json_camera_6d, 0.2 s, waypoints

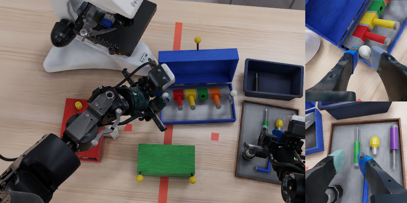R 274 69 868, -2 -49 87, 97 20 13, 22. L 28 -12 870, 58 -10 81, 54 79 -29, 15. Camera 890, 0 -35 -94
{"right": {"position": [0.274, 0.069, 0.868], "rotation": [0.236, -0.850, -0.471, 0.972, 0.196, 0.134], "gripper": 0.022}, "left": {"position": [0.028, -0.012, 0.870], "rotation": [0.609, -0.605, -0.514, 0.539, 0.790, -0.292], "gripper": 0.015}}

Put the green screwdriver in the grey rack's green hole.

{"right": {"position": [0.278, 0.079, 0.869], "rotation": [0.246, -0.848, -0.469, 0.969, 0.205, 0.138], "gripper": 0.022}, "left": {"position": [0.028, -0.012, 0.870], "rotation": [0.607, -0.607, -0.513, 0.540, 0.789, -0.294], "gripper": 0.004}}
